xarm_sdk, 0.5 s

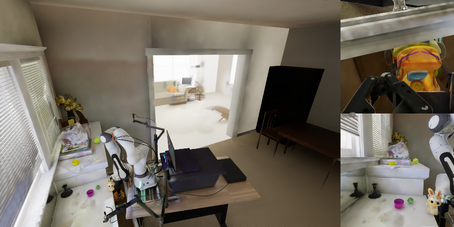R 232 -49 -361, 3 24 -97, -12 96 24, 67. Camera -70 1235 1011, -16 -91 -37, -98 18 0
arm.set_servo_cartesian([232.2, -49.2, -360.8, 166.3, 3.2, -173.6])
arm.set_gripper_position(648)

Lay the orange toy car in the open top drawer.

arm.set_servo_cartesian([235.0, -47.0, -369.5, 166.7, 2.8, -175.0])
arm.set_gripper_position(263)
